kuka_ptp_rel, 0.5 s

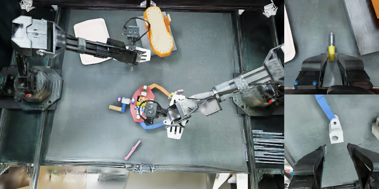R joints 21 11 10 -1 68 31, -143 -108 92, 1 -1 -100, 99 -15 1, 37. L joints 9 22 13 37 56 -104, 165 71 25, 50 4 -86, 1 -100 -3, 12. Camera -284 22 937, 28 0 -96, 2 -100 1

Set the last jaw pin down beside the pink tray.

R: GRIP(37.0)
L: PTP_REL {A1 0.08, A2 0.91, A3 0.47, A4 0.58, A5 -1.32, A6 -0.79}
L: GRIP(0.0)
